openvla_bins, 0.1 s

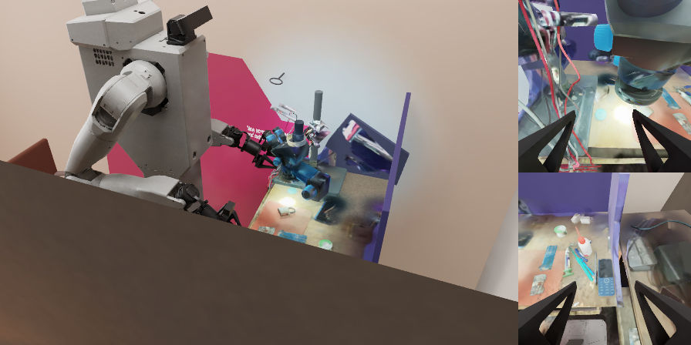R -79 217 1430, 74 66 10, -37 54 -76, 89. L 77 -47 1809, 87 48 -6, -33 51 -80, 89. Camera 1128, 0 -83 -56

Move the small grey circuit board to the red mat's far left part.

131 128 131 129 128 128 253 128 128 128 128 128 128 253
